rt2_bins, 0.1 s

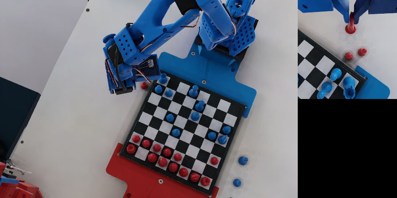R 167 -139 52, 3 0 -100, -84 -54 -2, 3. Camera 335 -12 725, -24 -10 -97, -40 92 0

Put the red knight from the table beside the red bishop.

0 128 128 128 128 128 128 255
